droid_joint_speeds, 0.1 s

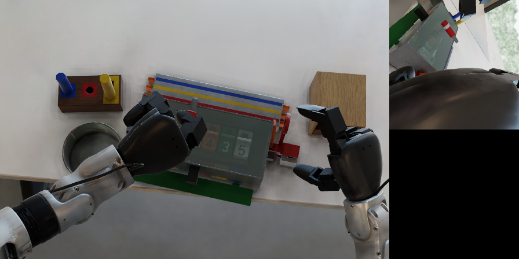R joints -3 -21 -8 7 -34 -38 -10, 308 -120 160, 38 85 -37, 57 10 82, 95, tips -32 21 133, -36 129 126, -56 38 53. L joints -47 62 -70 -14 75 14 16, 336 78 149, 66 -3 -75, 10 -99 12, 32, tips 29 62 128, 31 101 125, 58 42 50. Camera 44 21 1020, 30 2 -95, 5 -100 0

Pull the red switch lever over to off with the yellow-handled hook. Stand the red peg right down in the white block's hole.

[-0.09, -0.04, 0.15, -0.23, -0.61, 0.01, -0.10, 0.10, 0.001, 0.024, 0.006, 0.003, -0.018, 0.004, 0.000, 0.000, 0.000, -0.01, 0.03, 0.25, 0.09, -0.69, -0.06, -0.18, 0.59, 0.000, 0.000, 0.000, 0.000, 0.000, 0.000, 0.000, 0.000, 0.000]
